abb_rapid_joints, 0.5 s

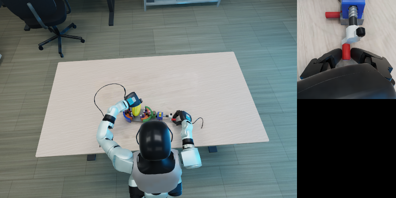R joints -18 -8 -8 11 -48 15 14, 301 -143 25, 10 63 -77, 99 -16 -1, 13, tips -10 72 124, -9 93 122, -47 42 55. L joints -65 50 -43 26 61 -35 8, 385 121 140, 36 10 -93, 26 -97 -1, 29, tips 11 62 126, 12 99 130, 46 40 54. Camera -112 27 1105, 47 -1 -88, -5 -100 -2
T_ROB_R: MoveAbsJ [-17.8,-8.4,-7.6,10.5,-48.2,14.9,14.2], vmax, fine, tool0;
T_ROB_R: g_MoveTo 13.4;
T_ROB_R: Set_thumb [-10.0,71.8,124.3];
T_ROB_R: Set_index [-8.9,92.6,122.2];
T_ROB_R: Set_middle [-46.9,42.4,55.5];
T_ROB_L: MoveAbsJ [-65.2,50.2,-43.0,25.8,61.5,-34.5,7.6], vmax, fine, tool0;
T_ROB_L: g_MoveTo 29.5;
T_ROB_L: Set_thumb [10.8,61.8,126.2];
T_ROB_L: Set_index [12.0,99.4,130.1];
T_ROB_L: Set_middle [45.8,39.6,54.2];

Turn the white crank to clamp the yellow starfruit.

T_ROB_R: g_MoveTo 0.0;
T_ROB_R: Set_index [-9.0,93.0,122.3];
T_ROB_L: MoveAbsJ [-67.1,44.1,-48.2,34.2,71.3,-33.3,17.6], vmax, fine, tool0;
T_ROB_L: g_MoveTo 26.1;
T_ROB_L: Set_thumb [11.0,61.0,126.3];
T_ROB_L: Set_index [12.2,100.0,130.3];
